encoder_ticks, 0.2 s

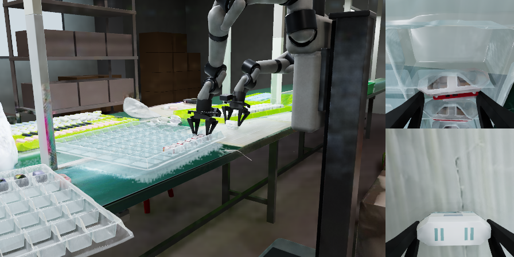R joints -38 36 -71 -125 17 67 -23, 306 33 29, 4 35 -94, 100 -9 0, 65. L joints -80 59 -112 -109 19 42 -30, 285 292 22, -1 17 -99, -100 -9 0, 53. Camera -451 1287 304, 60 -77 -20, -79 -61 -1
1620,2462,1243,622,2237,2805,1783,65,1143,2723,778,802,2260,2530,1702,53

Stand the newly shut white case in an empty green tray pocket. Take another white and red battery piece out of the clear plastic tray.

1620,2462,1243,622,2238,2805,1783,58,1143,2723,779,803,2262,2530,1702,54
